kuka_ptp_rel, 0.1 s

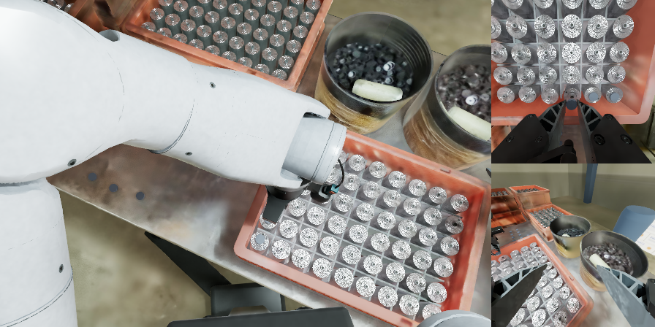R joints 13 57 -8 -127 55 30 49, 251 -413 278, 78 28 -56, 35 -94 1, 78. L joints -37 -97 40 -108 -83 36 -28, 265 -65 133, 0 0 -100, -89 46 0, 17. Camera 102 7 793, 33 -2 -95, -8 -100 0

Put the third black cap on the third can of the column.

L: PTP_REL {A1 0.73, A2 -0.30, A3 0.37, A4 0.13, A5 0.01, A6 -0.08, A7 0.79}
L: GRIP(9.1)
